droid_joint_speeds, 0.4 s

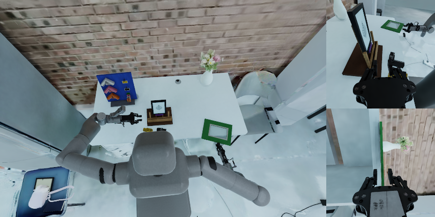R joints -59 58 -12 -79 -42 -7 -76, 193 -442 3, 98 19 0, 0 0 100, 25. L joints -52 62 77 -87 -65 -10 -60, 396 114 141, 6 -97 -21, -99 -9 11, 25. Camera -121 -28 1220, 47 -2 -88, -7 -100 -1

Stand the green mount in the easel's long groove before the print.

[0.10, -0.09, 0.12, -0.02, -0.11, -0.05, 0.18, 0.66, 0.00, 0.00, 0.00, 0.00, 0.00, 0.00, 0.00, 0.62]
